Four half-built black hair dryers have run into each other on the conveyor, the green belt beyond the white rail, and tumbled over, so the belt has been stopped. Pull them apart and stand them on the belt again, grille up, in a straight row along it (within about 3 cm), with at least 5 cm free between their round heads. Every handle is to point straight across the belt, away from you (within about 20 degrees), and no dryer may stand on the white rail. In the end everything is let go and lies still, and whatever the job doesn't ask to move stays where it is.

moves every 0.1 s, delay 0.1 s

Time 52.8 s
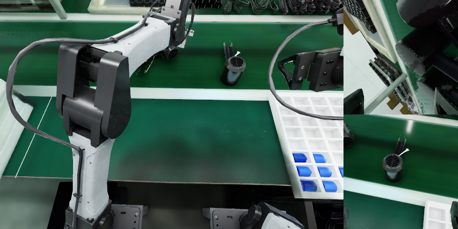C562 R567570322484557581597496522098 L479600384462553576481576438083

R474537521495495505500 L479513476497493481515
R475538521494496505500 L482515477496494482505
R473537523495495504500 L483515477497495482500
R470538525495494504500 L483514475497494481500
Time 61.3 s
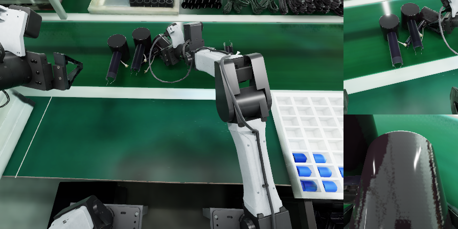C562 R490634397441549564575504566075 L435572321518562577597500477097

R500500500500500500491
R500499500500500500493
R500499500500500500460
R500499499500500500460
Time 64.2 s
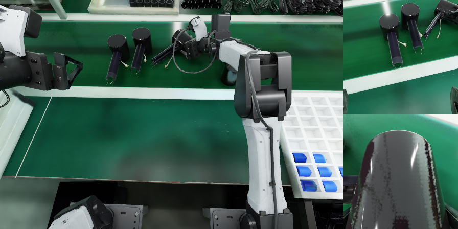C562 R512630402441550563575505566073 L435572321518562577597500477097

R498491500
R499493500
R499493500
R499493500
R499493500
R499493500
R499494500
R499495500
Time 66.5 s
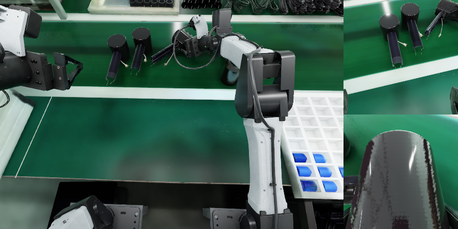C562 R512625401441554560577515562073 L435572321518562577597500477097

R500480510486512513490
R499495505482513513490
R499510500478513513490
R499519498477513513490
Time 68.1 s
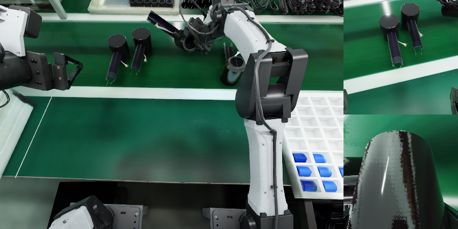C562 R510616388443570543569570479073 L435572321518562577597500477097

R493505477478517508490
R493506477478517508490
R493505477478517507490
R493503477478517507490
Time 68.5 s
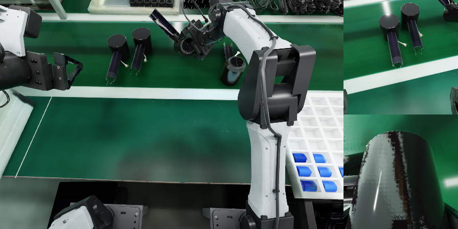C562 R509617380444574537558567454073 L435572321518562577597500477097

R493502478479517506490
R493502479479518506490
R494504479479518505490
R495505480479519505490
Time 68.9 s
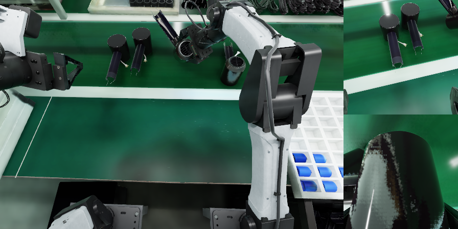C562 R507616374444577531543559432073 L435572321518562577597500477097

R495507481479519504490
R496508483478519504490
R496508484478519503490
R496508488479519503490
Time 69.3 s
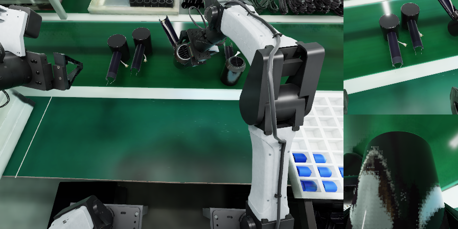C562 R506618367446581524527543414073 L435572321518562577597500477097

R496506493481519503490
R496507499482519502490
R496511501481519502490
R497520502480519501490
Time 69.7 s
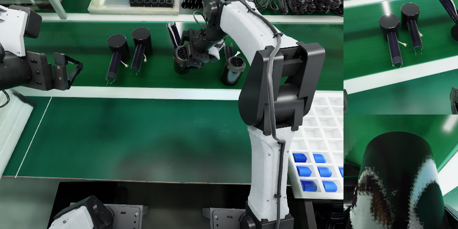C562 R506613365447582521508529405073 L435572321518562577597500477097

R497534501478518501490
R497542499478516500490
R498541499481514499490
R498536499485511499490
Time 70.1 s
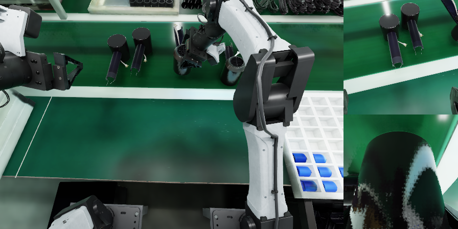C562 R506617365448584515492512401073 L435572321518562577597500477097

R497532499488508499490
R497531499490505499490
R497533498491504498490
R498534498492503498490
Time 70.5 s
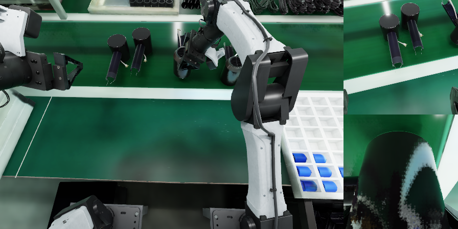C562 R506619365449585514485507401073 L435572321518562577597500477097

R498532497493501498490
R498533496492500498490
R498533494492500498490
R498533495492500498490
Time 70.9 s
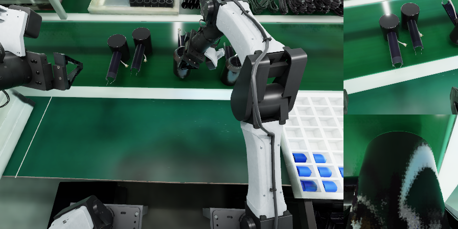C562 R506619366449584515483507402073 L435572321518562577597500477097

R498532495492500498490
R498532495492500498490
R499528495494500498490
R499517497496500498490
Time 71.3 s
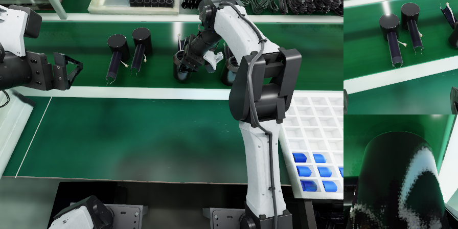C562 R505626365450586510483502401073 L435572321518562577597500477097

R500506499
R500503500
hold
R500497502
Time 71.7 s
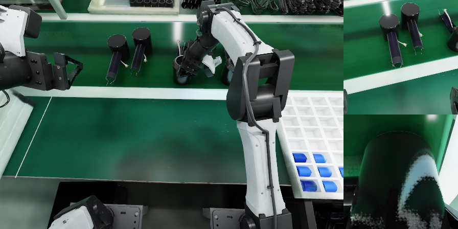C562 R505628364451587508483500401073 L435572321518562577597500477097

R500496502
R500497501
R500498501
hold
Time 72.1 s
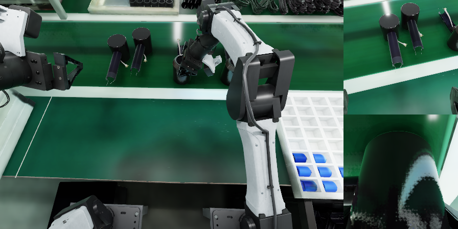C562 R505627364451586509483501401073 L435572321518562577597500477097

hold
R500499500500500500526
R500499500500500500526
R500499500500500500521
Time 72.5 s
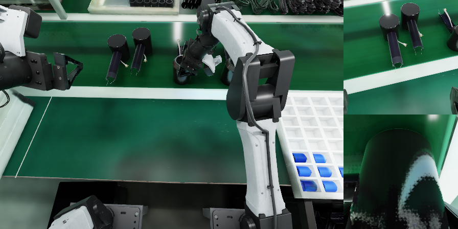C562 R505626365450586510483502401097 L435572321518562577597500477097

R501502498
R509491500501501500500
R517479503503502501500
R524470501503501501500
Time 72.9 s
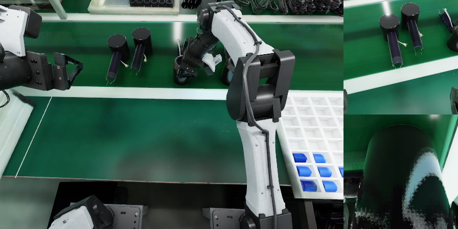C562 R505626364451586509483501401098 L435572321518562577597500477097

R529461501504501501500
R529457504510496498500
R525460503513492494500
R518466502516486490500
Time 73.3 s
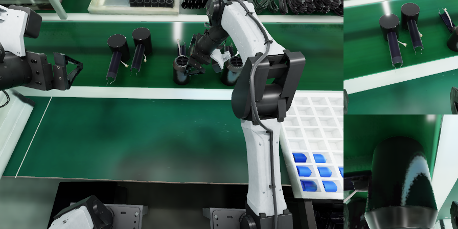C562 R512620363451587508484501401098 L435572321518562577597500477097

R514470502518483487500
R514478499518481485500
R515485494516481484500
R516486488516480483500
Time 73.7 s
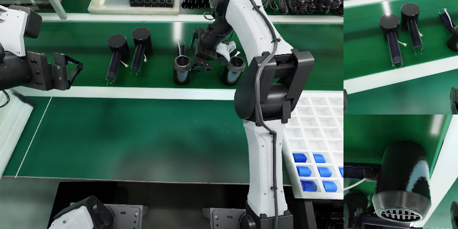C562 R516616364459590514501515401098 L435572321518562577597500477097

R517485484515479483500
R522481481516479483500
R526477479517479483500
R531474475516479483500
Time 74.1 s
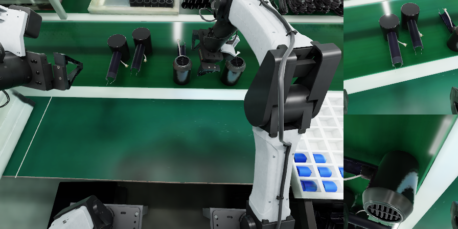C562 R520613358469593520523528407098 L435572321518562577597500477097

R536473473516480483500
R529480481512485486500
R534481481511486486500
R538483478511486486500
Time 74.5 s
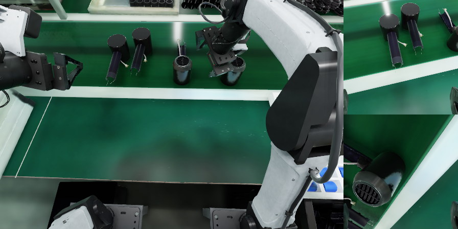C562 R526606352475593527542536417098 L435572321518562577597500477097

R535486479510488487500
R536480478512488487500 L500505508
R537479476512486486500 L501510517499500500500
R533484477509488488500 L501512517
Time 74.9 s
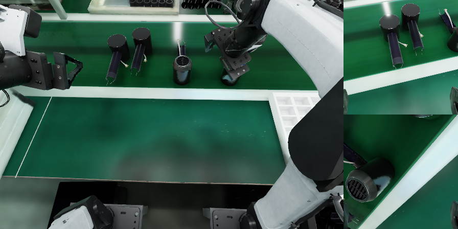C562 R535602345480592534556539427098 L435573323518561577597501477097

R534483478511487487500 L503518523496499500500
R534485476511486487500 L502519529496499501500
R532487476509488487500 L502519528496498501500
R532485478509488487500 L500518531496497501500
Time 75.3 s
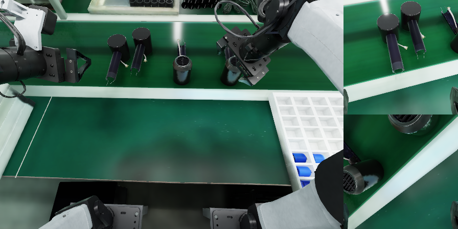C562 R543596339484590541567540438098 L436581332520565573597499475097

R530486478509488487500 L501513534498497502500
R532487476509487487500 L501514539498498502500
R531486476510487487500 L500511541499497502500
R530486476510486487500 L500508542500497503500
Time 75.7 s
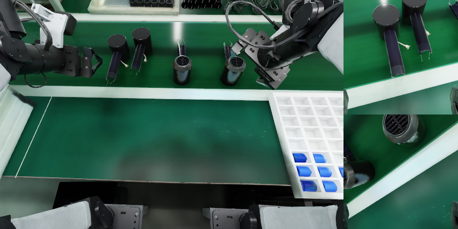C562 R552591333488587548577538450098 L437590342519569569597497476097

R528487475510486488500 L500508542500497503500
R525488476509485488500 L500509543500498503500
R522489478509485489500 L500510543500498503500
R519490479509484489500 L501510543500498503500
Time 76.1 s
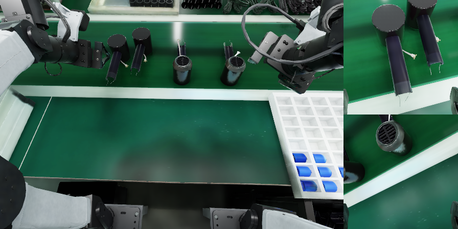C562 R561585326492583556587533463098 L438597354518572567597498477097

R517491481509484489500 L502509544500498503500
R515492482509484489500 L501509545500498502500
R513492484509484489500 L501510544500498502500
R510494486509484490500 L502511542500497502500
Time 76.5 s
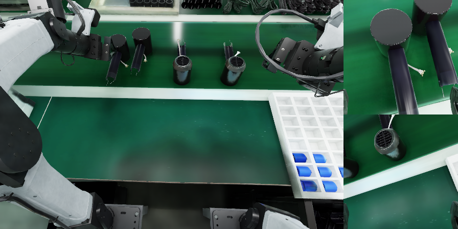C562 R567581321493577563594526479098 L439605369516575564597498477097

R507495489509485490500 L502510539499498502500
R504497490507487492500 L502508534499498502500
R502499491506489493500 L501505529
R502500493505491495500 L501502521
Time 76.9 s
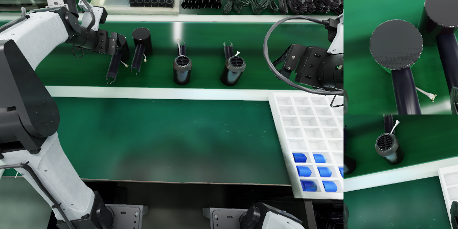C562 R569579320492573567597520490098 L439610378515577562598498478097

R501499493507489492500 L501498514
R501497494510485490500 L501495509
R500495494511483488500 L501494507
R499494495511482488500 L501494507
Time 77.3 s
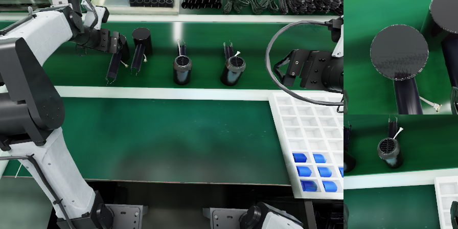C562 R570577319490568573599512502098 L439610380515577562598499478097

R497498495508486491500 L502495506
R497498495506490494500 L501495506
R497497495504493495500 L501496505
R499495496504494496500 L500498503
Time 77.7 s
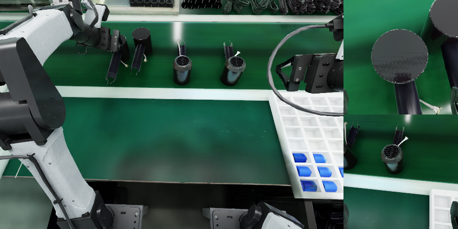C562 R569574319487564576599504514098 L440609381514576563598500479097

R500493496504494496500
R500493496504496497500
R500494496504497498500
R500494497503498498500
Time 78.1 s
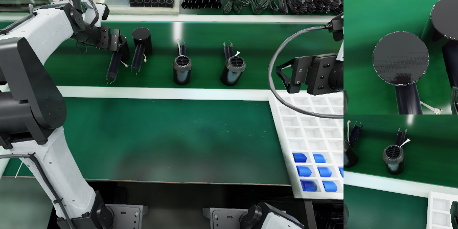C562 R569574319485563576598502518098 L440609381514576563598500479097

R501494497503499498500
R501495497503499499500
R501495497503499499500
R501496497
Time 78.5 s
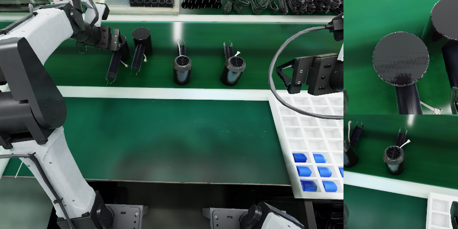C562 R569573318485562577598501519098 L440609381514576563598500479097

R500498499
hold
hold
R500502500
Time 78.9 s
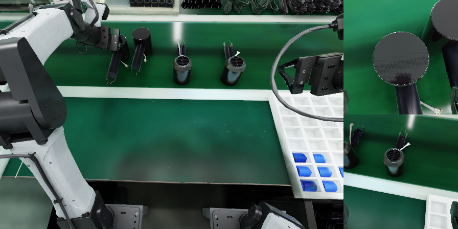C562 R569572318485561578598500520098 L440609381514576563598500479097

R500503499
R500503499
R500503499
R500503499
R500503499
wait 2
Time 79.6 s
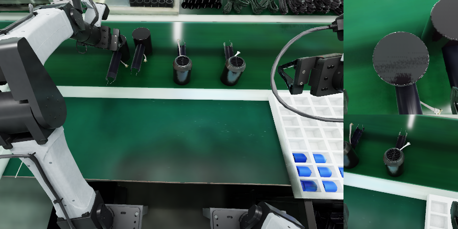C562 R569573318485561578598500519098 L440609381514576563598500479097

hold
hold
L503510508
L505520515
L507532521
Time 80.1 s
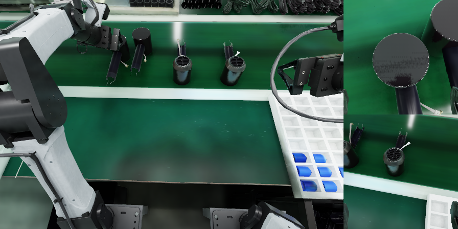C562 R569573318485561578598500519098 L440611383514576563598500479097

L506537524
L503525518
L501518517
L501512518502498501500
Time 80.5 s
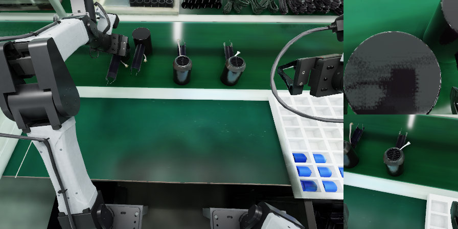C562 R569573318485561578598500519098 L443623389515578561598499478097

L501510519503498501500
L501513515
L500509510
L498503506
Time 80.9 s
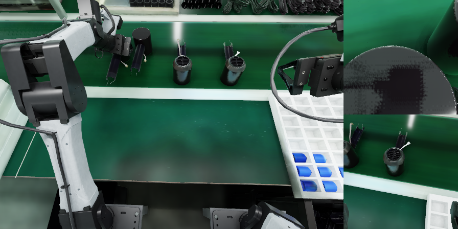C562 R569573318485561578598500519098 L444628393514578561598499478097

L497498505
L497496505
L497497504
L498498503
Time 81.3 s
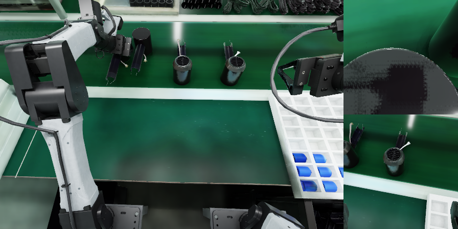C562 R569573318485561578598500519098 L444627394514577562598500479097

L498500502
hold
L499500500500500500479
L499500500500500500479
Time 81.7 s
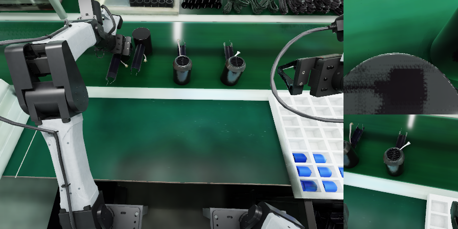C562 R569573318485561578598500519098 L444627394513577563598500479087

L499500500500500500484
L499500500500500500494
L500500500500500500492
L500500499500500500492
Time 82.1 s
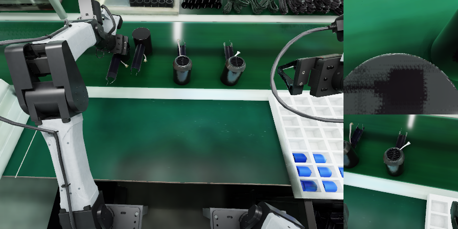C562 R569573318485561578598500519098 L443627394513577563598500480074

L500500499500500500460
L500500499500500500460
L500485501501500500460
L500470502502500500490
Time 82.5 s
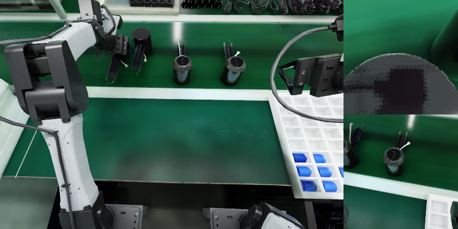C562 R569573318485561578598500519098 L443627394513577563598500480074

L500458501501500500490
L500448502
L499455504504500501490
L499467503504500501490
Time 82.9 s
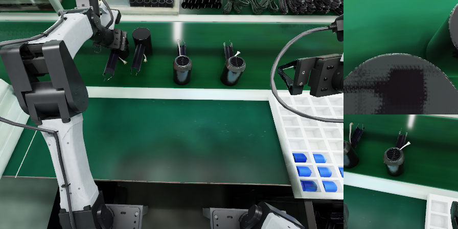C562 R569573318485561578598500519098 L443620394513579560598499480074

L500475503504500501490
L500479502504500500490
L500479502504500500490
L500479502504501500490
L500480502504501500490
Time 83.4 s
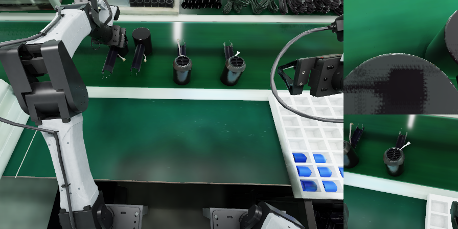C562 R569573318485561578598500519098 L443618394513579561598500480074

L500481501503500500490
L500484500
L501485500
L501486501
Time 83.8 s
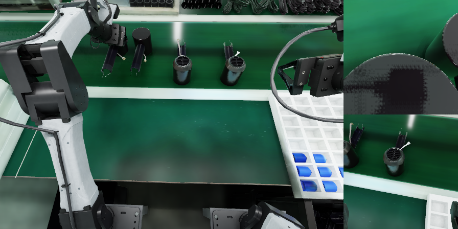C562 R569573318485561578598500519098 L443617394513578561598500480074

L500488501
L500491500
L500496500
hold
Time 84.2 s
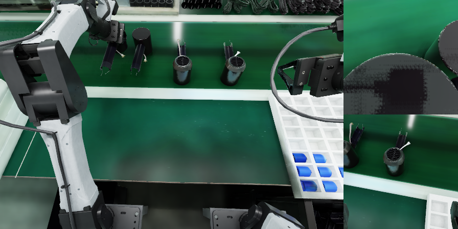C562 R569573318485561578598500519098 L443613395513577563598501480074

L500503499
L501504499
L501503500
L500503499
L500503500
L500503500
L500503500
L500503500
L493504494500504500490
L485505488500508500490
L477507479499514501490
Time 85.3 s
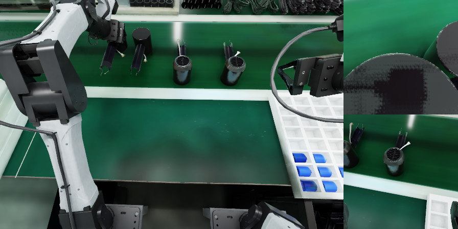C562 R569573318485561578598500519098 L444614393515577562597499477074

L465506474500517501490
L469505478501515502490
L473506475500516502490
L477507473500518501490
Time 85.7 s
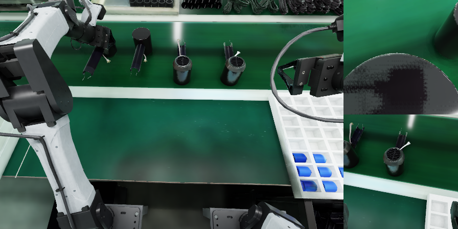C562 R569573318485561578598500519098 L430614387522577560594500466074

L477508470500519500490
L473509469501519500490
L469509469501517501490
L474508472501516501490
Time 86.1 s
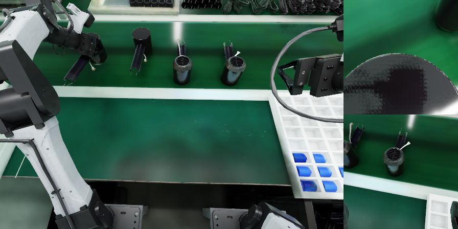C562 R569573318485561578598500519098 L419616378530578555589499453074

L482511478502517500490
L489514484502518500490
L494512492503515500490
L498520498503513499490
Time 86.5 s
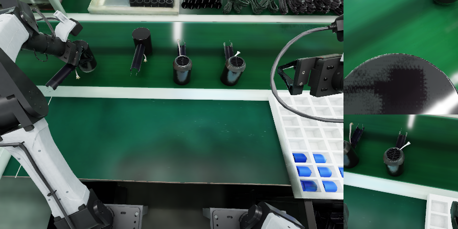C562 R569573318485561578598500519098 L415614372534578553583502444074

L501531499500510498490
L502537498498509497490
L501537498497507497490
L500530498497506497490
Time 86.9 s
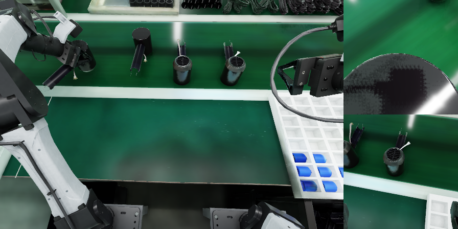C562 R569573318485561578598500519098 L415618373537577552578504438074

L500527498498504497490
L499527498498503497490
L499530498498503496490
L500532497498503496490
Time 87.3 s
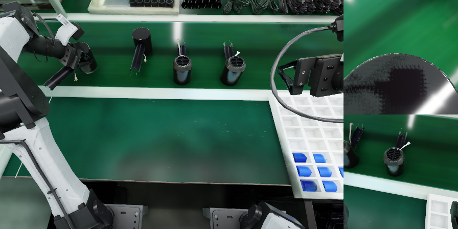C562 R569573318485561578598500519098 L415619373538577551577504436074

L500532497497503496490
L501532495496502496490
L501532494496502496490
L501531494496502496490
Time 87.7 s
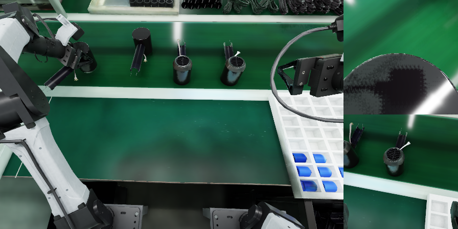C562 R569573318485561578598500519098 L415619374538577552577506436074

L501531494495502495490
L501532493495502495490
L501528494496501496490
L502518495497501498490
